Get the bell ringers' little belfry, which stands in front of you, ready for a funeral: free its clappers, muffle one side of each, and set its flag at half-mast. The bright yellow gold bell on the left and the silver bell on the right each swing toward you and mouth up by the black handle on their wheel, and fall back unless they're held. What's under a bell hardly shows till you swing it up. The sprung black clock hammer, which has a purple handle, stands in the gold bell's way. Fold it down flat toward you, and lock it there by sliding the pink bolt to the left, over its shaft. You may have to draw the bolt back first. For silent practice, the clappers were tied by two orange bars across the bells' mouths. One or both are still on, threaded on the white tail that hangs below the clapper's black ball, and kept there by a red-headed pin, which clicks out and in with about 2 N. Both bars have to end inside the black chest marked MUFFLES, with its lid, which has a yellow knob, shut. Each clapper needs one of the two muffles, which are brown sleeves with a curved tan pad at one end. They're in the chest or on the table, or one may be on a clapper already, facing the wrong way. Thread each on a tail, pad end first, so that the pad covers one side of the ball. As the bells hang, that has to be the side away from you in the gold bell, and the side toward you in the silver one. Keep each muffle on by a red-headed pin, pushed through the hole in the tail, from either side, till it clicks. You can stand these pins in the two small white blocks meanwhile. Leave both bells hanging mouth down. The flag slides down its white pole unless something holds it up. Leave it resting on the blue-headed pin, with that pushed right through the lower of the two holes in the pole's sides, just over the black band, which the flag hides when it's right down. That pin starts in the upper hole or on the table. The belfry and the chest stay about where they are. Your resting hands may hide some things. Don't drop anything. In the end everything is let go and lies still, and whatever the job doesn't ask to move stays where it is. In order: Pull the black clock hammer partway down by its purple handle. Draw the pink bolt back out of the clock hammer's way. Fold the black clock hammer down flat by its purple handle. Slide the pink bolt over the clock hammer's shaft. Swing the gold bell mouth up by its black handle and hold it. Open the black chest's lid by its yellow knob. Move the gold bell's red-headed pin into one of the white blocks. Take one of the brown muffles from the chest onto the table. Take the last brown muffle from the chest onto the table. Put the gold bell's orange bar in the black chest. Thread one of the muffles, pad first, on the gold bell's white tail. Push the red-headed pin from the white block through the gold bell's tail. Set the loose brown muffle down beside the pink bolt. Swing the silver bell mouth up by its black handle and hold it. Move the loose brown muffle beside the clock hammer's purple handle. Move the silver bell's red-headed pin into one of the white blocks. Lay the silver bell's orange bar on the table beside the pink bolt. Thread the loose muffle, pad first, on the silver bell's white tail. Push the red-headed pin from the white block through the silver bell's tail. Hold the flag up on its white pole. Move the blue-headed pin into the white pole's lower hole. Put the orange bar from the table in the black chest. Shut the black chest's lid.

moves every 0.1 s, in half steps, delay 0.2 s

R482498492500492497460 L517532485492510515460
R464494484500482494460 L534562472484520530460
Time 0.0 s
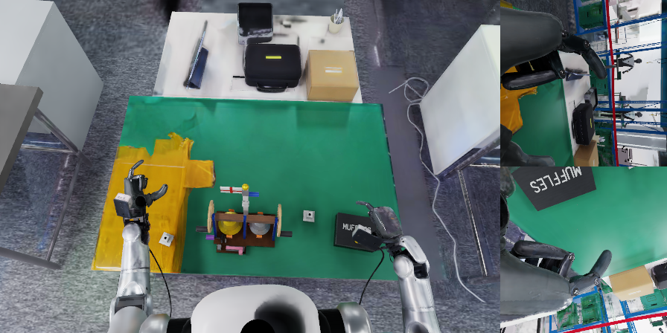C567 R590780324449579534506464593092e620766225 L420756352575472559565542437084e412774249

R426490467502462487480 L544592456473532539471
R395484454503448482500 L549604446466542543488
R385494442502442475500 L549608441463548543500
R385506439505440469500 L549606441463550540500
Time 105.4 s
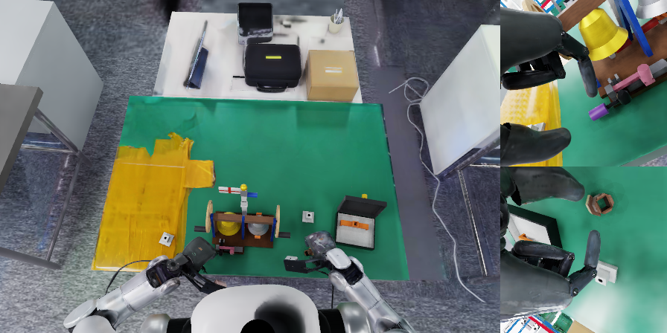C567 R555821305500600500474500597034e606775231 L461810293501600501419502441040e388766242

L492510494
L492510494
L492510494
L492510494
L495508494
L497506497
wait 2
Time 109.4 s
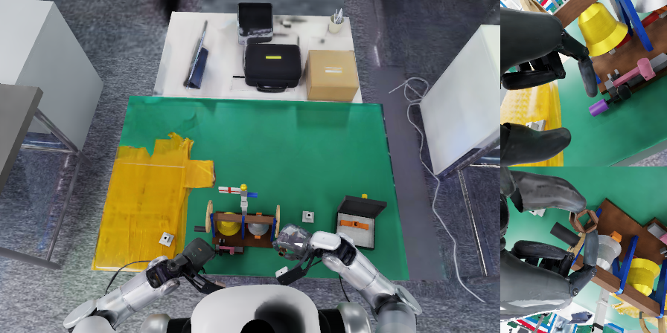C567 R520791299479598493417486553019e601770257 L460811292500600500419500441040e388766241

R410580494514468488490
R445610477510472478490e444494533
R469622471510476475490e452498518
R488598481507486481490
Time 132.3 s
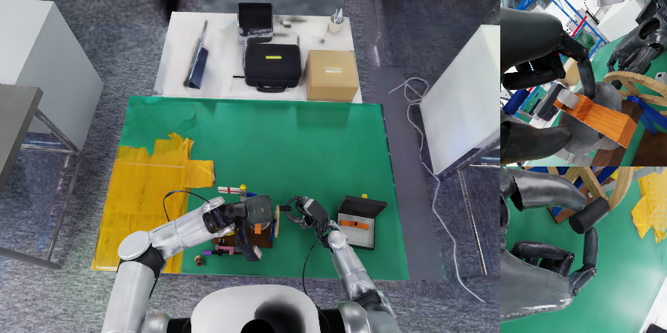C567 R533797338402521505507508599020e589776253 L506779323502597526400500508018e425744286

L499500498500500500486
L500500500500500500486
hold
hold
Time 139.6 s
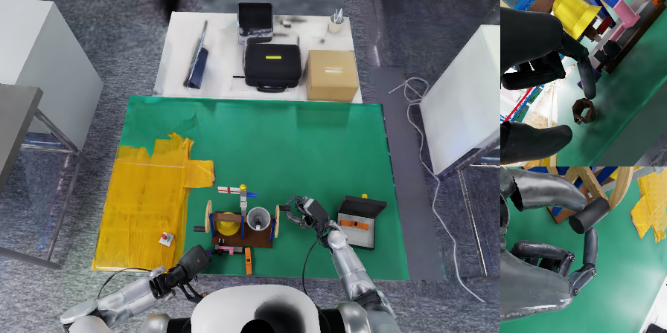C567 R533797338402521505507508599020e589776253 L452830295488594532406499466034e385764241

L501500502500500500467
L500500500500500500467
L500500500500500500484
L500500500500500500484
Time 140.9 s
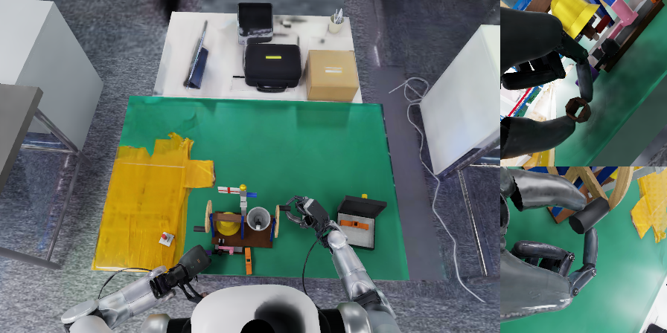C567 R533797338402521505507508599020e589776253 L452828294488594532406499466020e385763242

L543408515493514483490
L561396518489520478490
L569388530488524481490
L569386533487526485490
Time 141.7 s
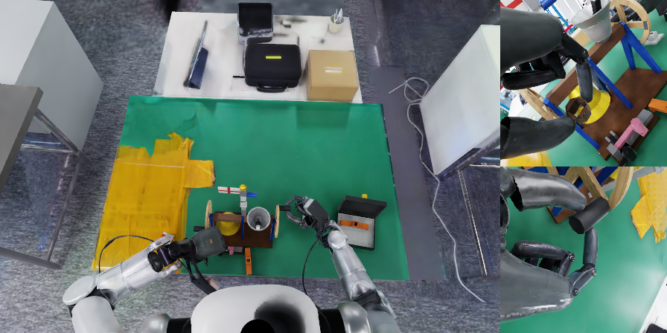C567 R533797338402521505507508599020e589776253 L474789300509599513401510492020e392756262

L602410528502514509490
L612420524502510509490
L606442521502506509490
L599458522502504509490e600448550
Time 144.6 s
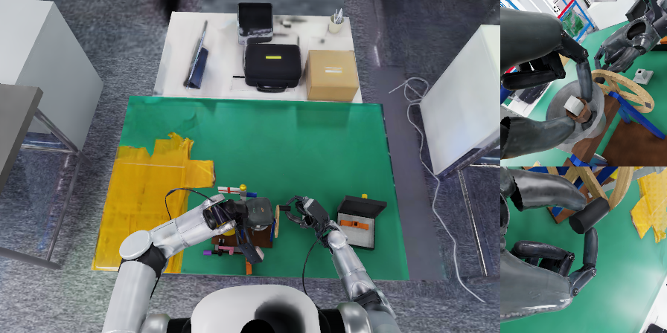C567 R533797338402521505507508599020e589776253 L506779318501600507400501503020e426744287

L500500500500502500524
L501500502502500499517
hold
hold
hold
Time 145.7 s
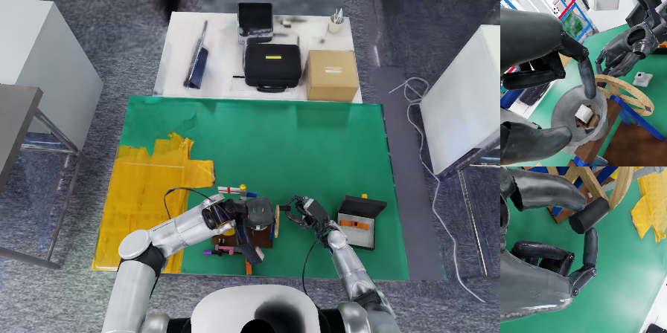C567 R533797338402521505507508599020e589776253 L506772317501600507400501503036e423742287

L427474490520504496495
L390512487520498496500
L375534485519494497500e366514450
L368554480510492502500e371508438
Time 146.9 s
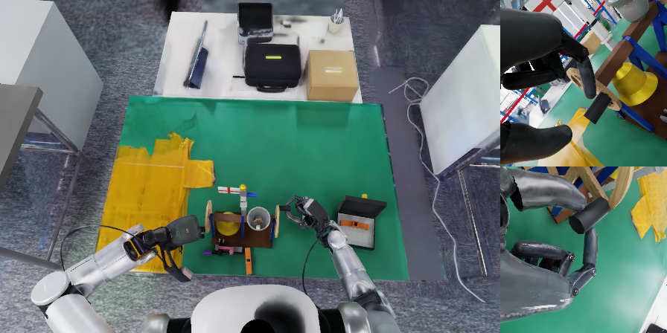C567 R533797338402521505507508599020e589776253 L444793310502596529400504494035e374742256

L390592514509486508500
L417574509505488509500
L442554506502492509500
L474526504
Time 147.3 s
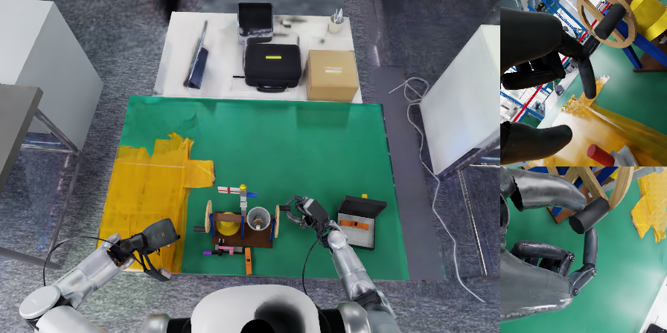C567 R533797338402521505507508599020e589776253 L422809313496593536401501486035e370742249

L492510499
hold
hold
hold
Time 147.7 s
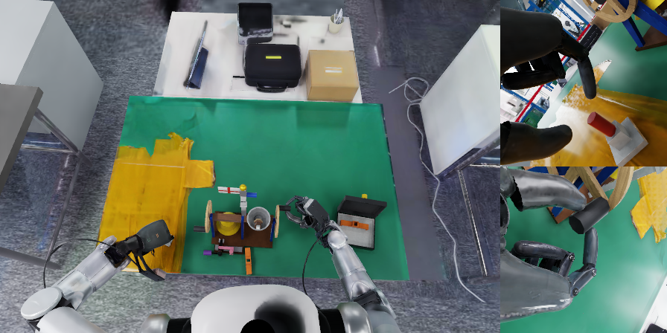C567 R533797338402521505507508599020e589776253 L419813314494593537401499485035e371744249

L498514507
L498528513
L500536516
L500538516
L501532513
L499526508
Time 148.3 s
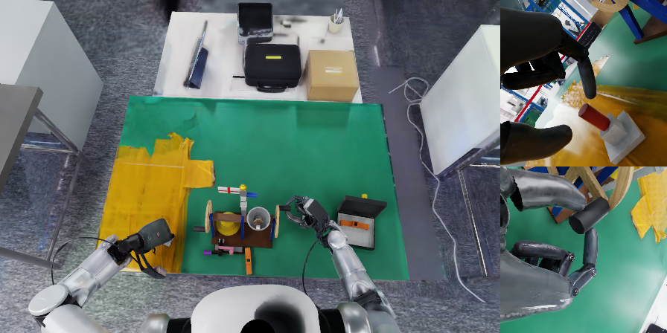C567 R533797338402521505507508599020e589776253 L418819317494593537401499484035e374747251

L500514503
L500504500
L500500500500500500467
L500500500500500500467
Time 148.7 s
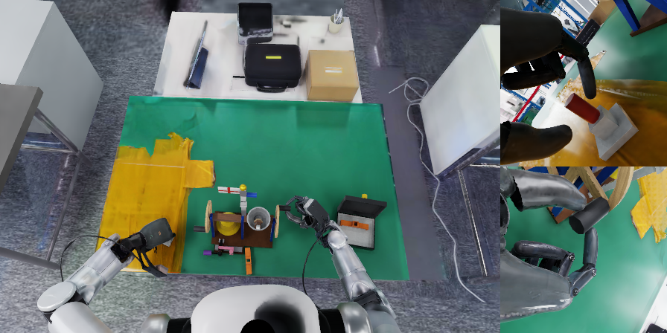C567 R533797338402521505507508599020e589776253 L418822318494593537401499484035e376749252

L500500500500500500490
L500500500500500500490
L500500500500500500490
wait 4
L500490500
L500480500
L500470503
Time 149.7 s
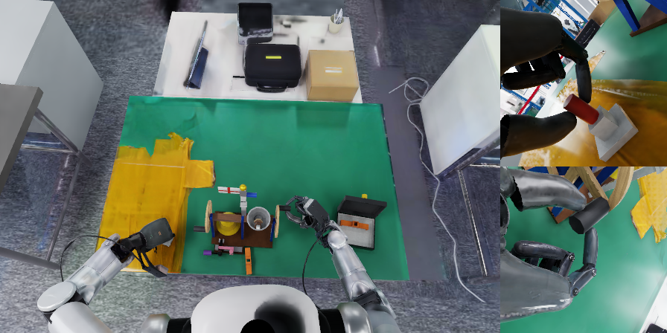C567 R533797338402521505507508599020e589776253 L418821318494593536401499485013e375748252

L500462503
L511450501499494493490
L524440500497490487490
L556428494488476471490
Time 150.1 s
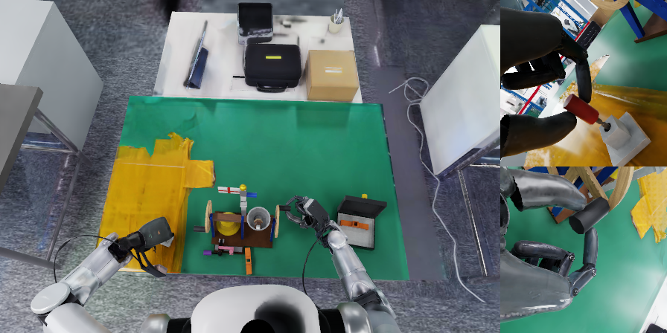C567 R533797338402521505507508599020e589776253 L419815317495593535402501483013e373746251

L580420488479462455490
L588424481474460446490
L583430483471462443490
L593434485473468439490
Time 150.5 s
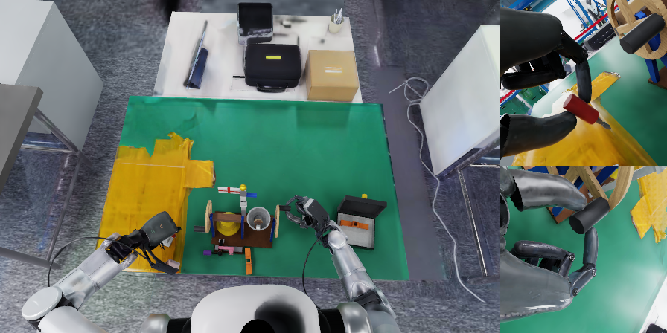C567 R533797338402521505507508599020e589776253 L434799315517596523413525458013e371745248

L606434484474472435490e528548483
L616438486475476432490e543564489
L621442489473478430490
L622450499470480430490
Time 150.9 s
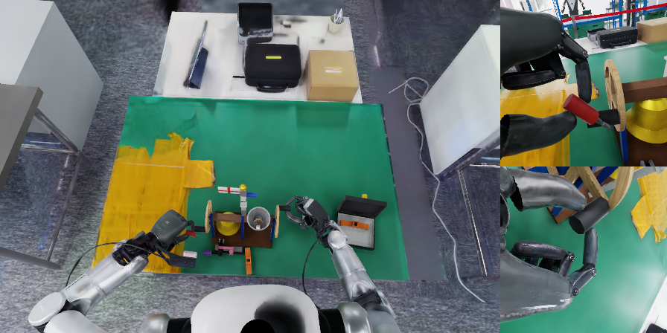C567 R533797338402521505507508599020e589776253 L458784313560579512448551431013e379755246

L620458509467480433490
L614476520463480437490
L612486524460482439490
L580502515473488463490
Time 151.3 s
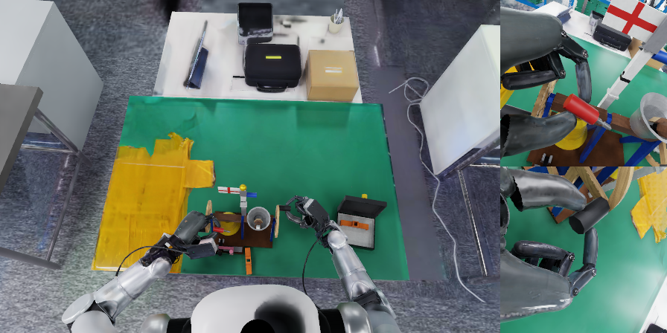C567 R533797338402521505507508599020e589776253 L479777315587549508480549415013e392766246

L552512505488496484490
L523510501496498495490
L507502499
hold
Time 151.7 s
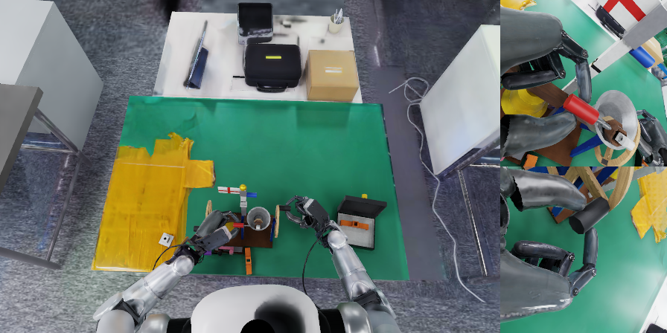C567 R533797338402521505507508599020e589776253 L490778317594534508493540409013e405773247

hold
L509500498502500499490
L516502497504500499490
L520502496
L520502498502498499490
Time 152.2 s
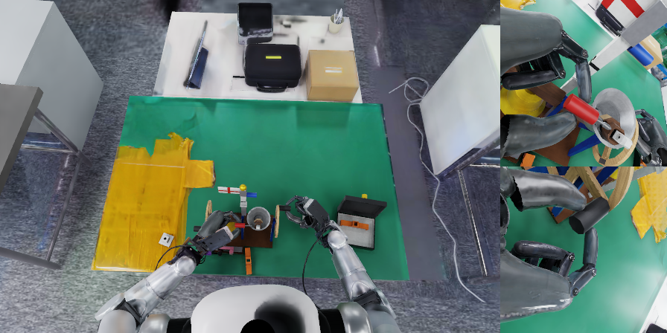C567 R533797338402521505507508599020e589776253 L492778317594534509494542409013e407774247

L520502498
L519502497
L517500498
L517498498
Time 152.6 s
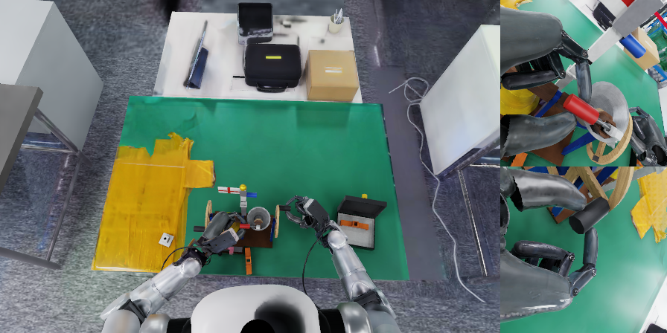C567 R533797338402521505507508599020e589776253 L496779316594533510495542410013e410775247

L516498500
L516498500
L510498499
L506498500
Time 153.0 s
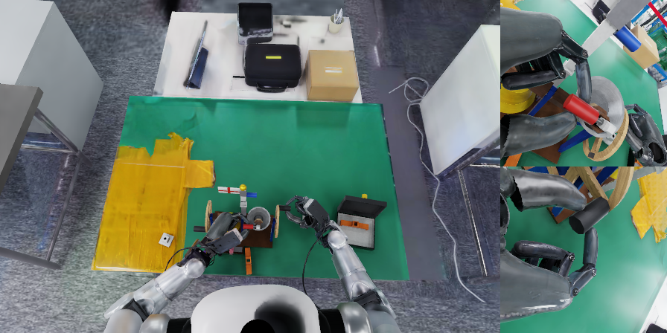C567 R533797338402521505507508599020e589776253 L498779316594533510495542409013e412775247

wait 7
L502500499
L502500499500500500522
L502500499500500500522
L502500499500500500514
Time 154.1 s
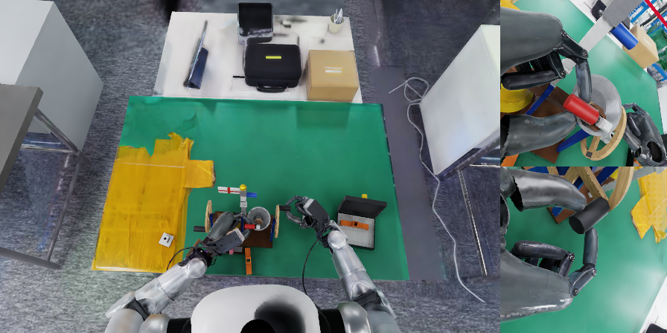C567 R533797338402521505507508599020e589776253 L499778316594534510495542410013e412775247

hold
hold
hold
hold
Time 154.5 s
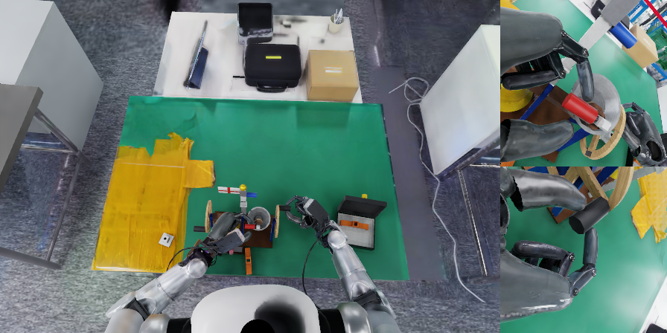C567 R533797338402521505507508599020e589776253 L499778316594533510495542410027e411775247

L483494499
L468490497
L446482502498502504500
L435474504498506507500
L415454524495514518500
L404442542490520528500
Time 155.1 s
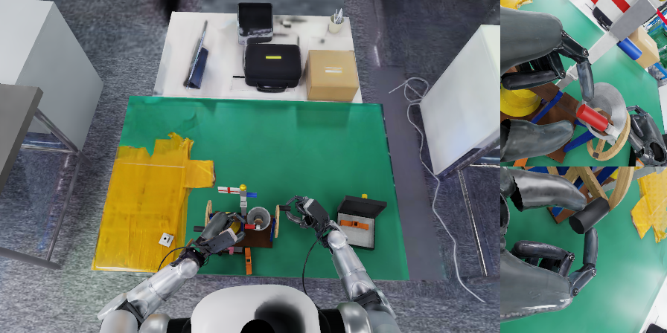C567 R533797338402521505507508599020e589776253 L490775316593535507492541409027e403771249

L397430567488520535500
L401434579485520540500
L429428597479520540500
L455422609473520539500
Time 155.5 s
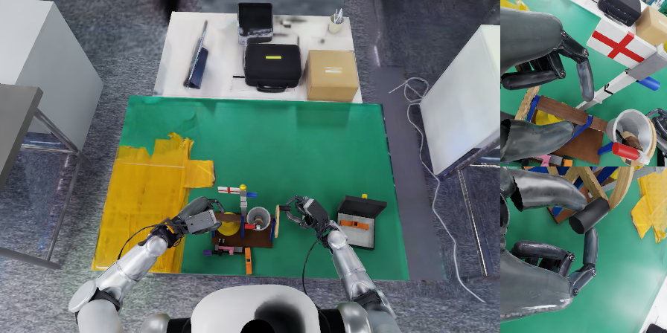C567 R533797338402521505507508599020e589776253 L471765325582556486468523408027e392757261

L505436594470518529500
L540452576469512519500
L536476538482508510500
L513484515e514470519
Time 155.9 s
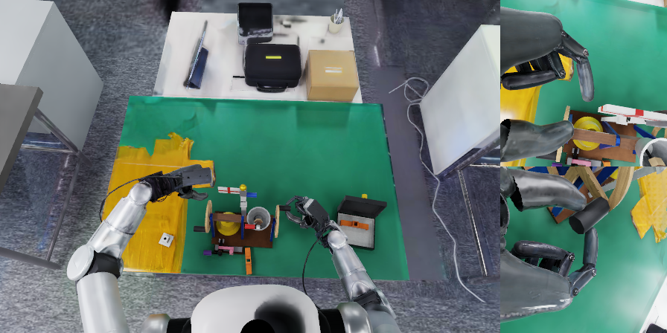C567 R533797338402521505507508599020e589776253 L470754344564566460454492412027e398739281

Le494486502
L496498501
hold
hold
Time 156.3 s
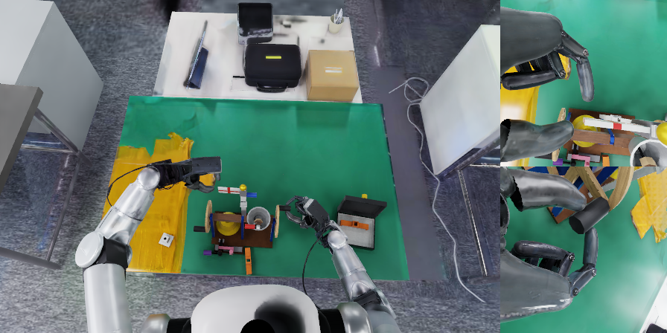C567 R533797338402521505507508599020e589776253 L471753345563566459453491412027e402735286

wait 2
L509510495
L518522487
L524530479
L525530480e495502497
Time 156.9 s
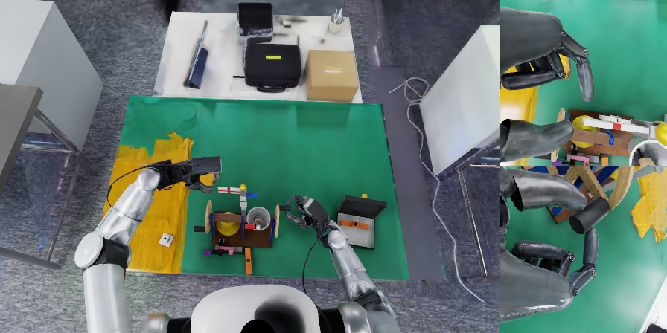C567 R533797338402521505507508599020e589776253 L473755343563566460453491412027e402735285

L522526483e493494501
L514520488
L508508493
L503504497
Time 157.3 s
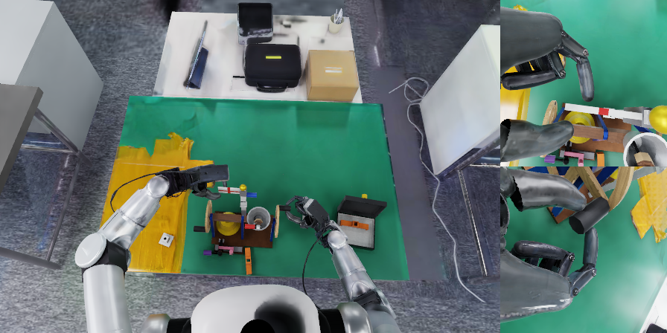C567 R533797338402521505507508599020e589776253 L477759341563566460453491412027e401736284

L502502499500500500495
L502502499500500500495
L502504499500502500495
L500504500500500500495
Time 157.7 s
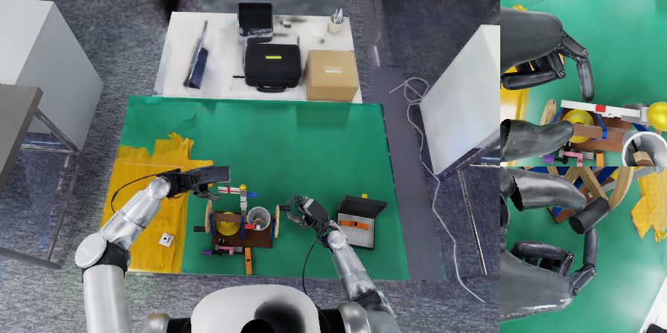C567 R533797338402521505507508599020e589776253 L478759340563566460453491412026e401737284

L500502500500500500495
L502502499500500500495
L502502499500500500495
L500502500500500500495
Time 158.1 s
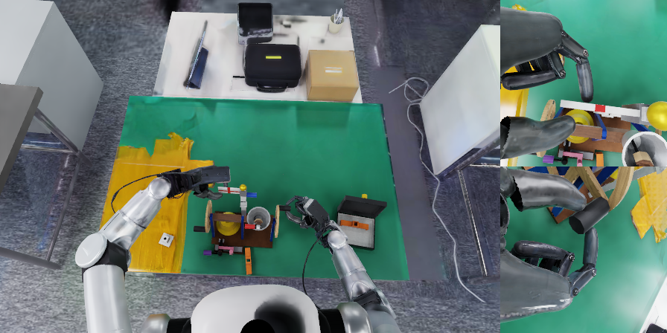C567 R533797338402521505507508599020e589776253 L478759340563566460453491412017e401737284

L500502500500500500495
L500502497497502500495
L500502497497502500495
L500502497500502500495
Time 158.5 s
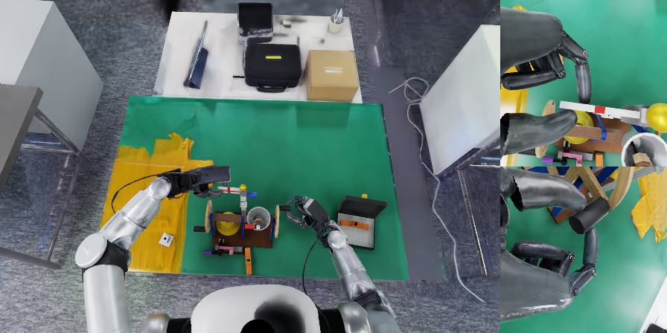C567 R533797338402521505507508599020e589776253 L478760341564566460453491412009e402737284

L500500497500502500495
L500500497500502500495
L500502497500500500507
hold
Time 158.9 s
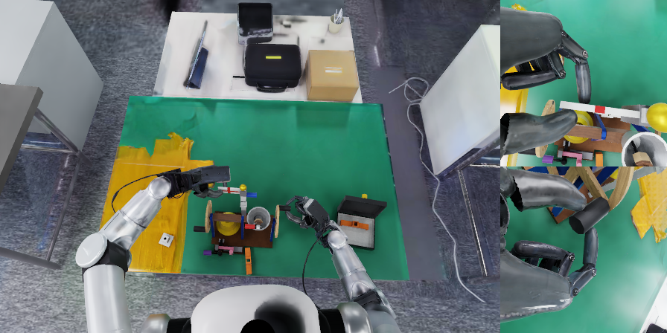C567 R533797338402521505507508599020e589776253 L478760341563566460453491412009e402737284

hold
hold
hold
R500488494
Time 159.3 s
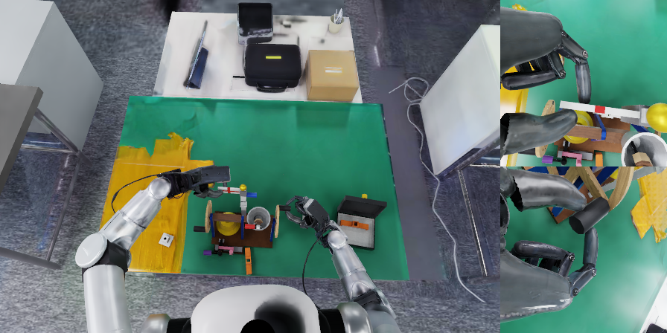C567 R533797338402521505507508599020e590776252 L478760341564566460454491412009e401737284

R499476490
R500470482
R499470477
R499474469
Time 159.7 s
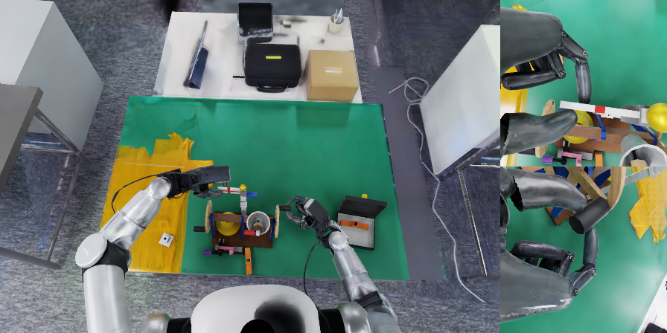C567 R533793336402521505507508599020e591776250 L478760341564566460454491412009e401737284

R499476466
R498484462
R498490459
R498498459
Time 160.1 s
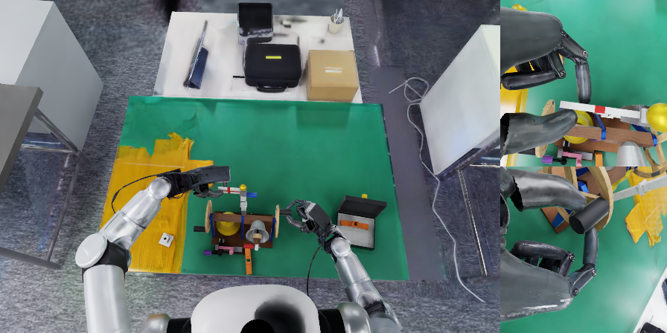C567 R532788329402521505507508599020e594778243 L478760341564566460454491412009e401737284

R498504459
R498512459
R500518460
R499526466
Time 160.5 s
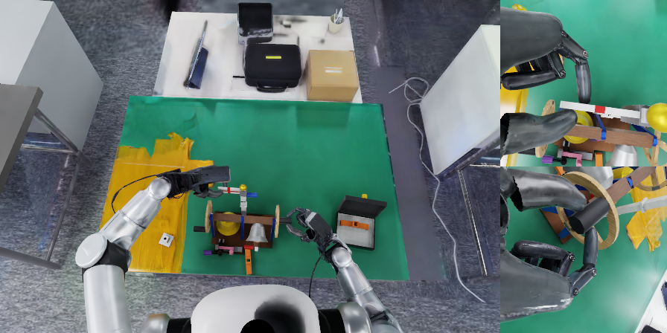C567 R532788322402521505507508599020e595778237 L478760341564566460454491412009e401737284

R499530469
R499536474
R498540480
R501536489
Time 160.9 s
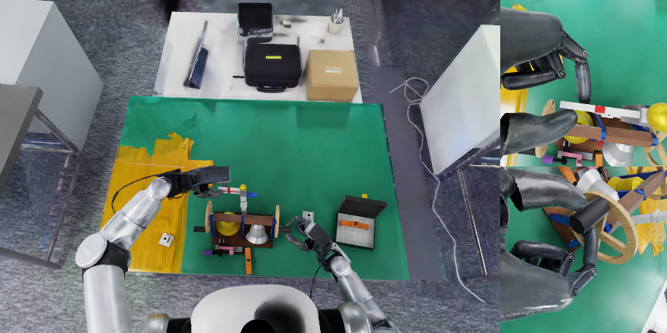C567 R531795315402521505507508599020e595779232 L478760341564566460454491412009e401737284

R500530494
R500516497
R500506500
hold
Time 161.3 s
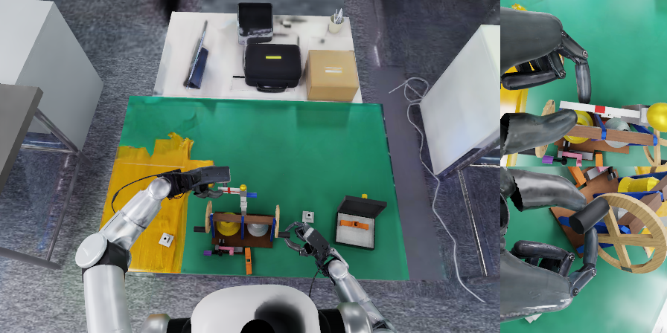C567 R531799314402521505507509599020e595779231 L478760340564566460453491412009e401737284

hold
hold
hold
hold
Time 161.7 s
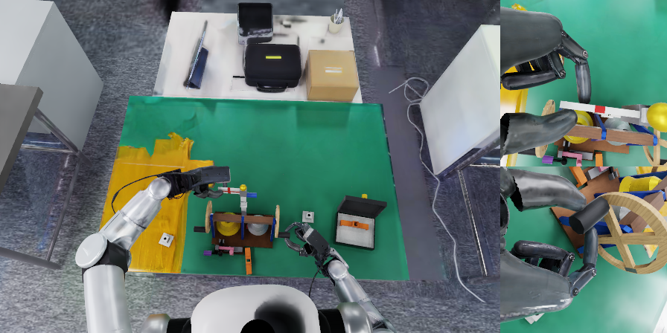C567 R531800314402521505507509599020e595779231 L478760340564566460453491412009e401737284

R500498500501500502522
R500498500501500502522
R500498500500500500515
R495498497500496500505
R493498495
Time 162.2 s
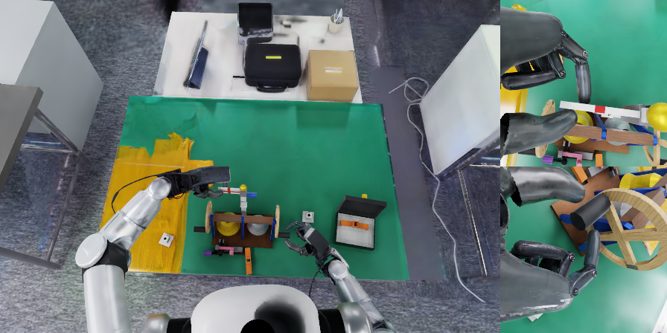C567 R532800315403521506508508599034e595779232 L478760340564566460453491412009e401737284

R493498495
R493498495
R513494494
R530490492
R541480498502500499500
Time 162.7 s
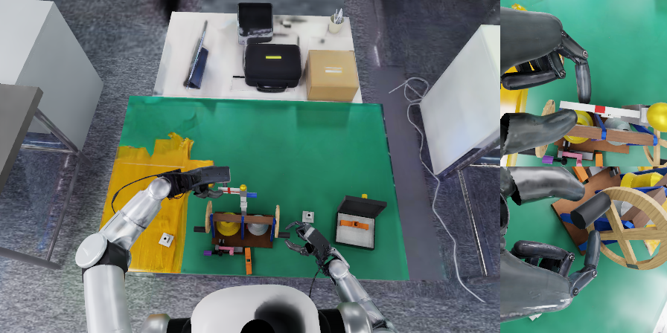C567 R534799315402521505507508599034e597778231 L478760340564566460453491412009e401736284

R541472501503500497500 Le494480505
R494440524512502489496 Le492476507
R448412543520504480500
R413392553527500479500 L498496501
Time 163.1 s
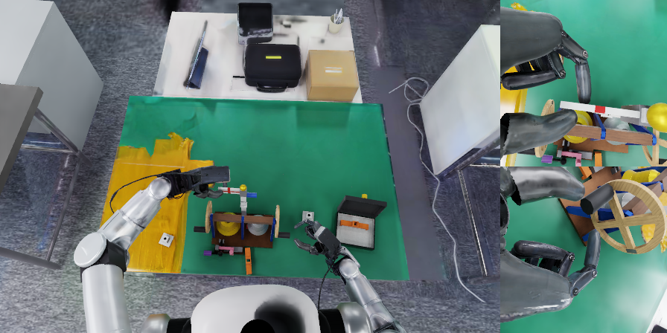C567 R540794317404526507509505599034e599777233 L478760340564565460453491412009e401735285

R404394555527498476500 L500490503
R398398560532498469500 L500492503
R395400563536500465500 L498496501
R412418551532500472500
